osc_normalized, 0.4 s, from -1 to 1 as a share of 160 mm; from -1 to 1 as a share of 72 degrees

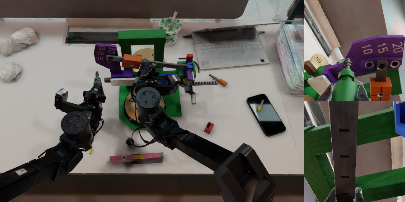R 484 64 236, 99 17 -2, -6 25 -97, 18. L 395 189 221, 99 1 -10, 10 -29 95, 23. Camera 17 -5 862, 48 4 -88, 11 -99 1

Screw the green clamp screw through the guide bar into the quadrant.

[0.000, 0.000, 0.000, 0.000, 0.000, 0.000, 0.91, 0.012, -0.193, 0.203, -0.171, -0.052, -0.067, 0.78]
